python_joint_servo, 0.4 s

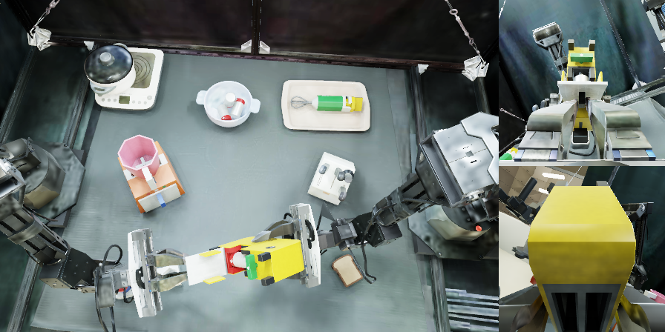R joints 19 26 53 -1 -94 154, -155 -44 167, -34 91 24, 88 22 42, 48. L joints -47 28 45 130 96 -142, -182 66 167, 8 -95 30, -89 -20 -40, 7. Camera -305 -25 877, 41 1 -91, 7 -100 2
right.servo_j([0.329, 0.449, 0.927, -0.015, -1.640, 2.694])
right.gripper.move(0.048)
left.servo_j([-0.825, 0.491, 0.784, 2.278, 1.668, -2.477])
left.gripper.move(0.007)

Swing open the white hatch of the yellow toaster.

right.servo_j([0.325, 0.447, 0.927, -0.015, -1.644, 2.691])
right.gripper.move(0.004)
left.servo_j([-0.833, 0.480, 0.783, 2.255, 1.642, -2.445])
left.gripper.move(0.020)
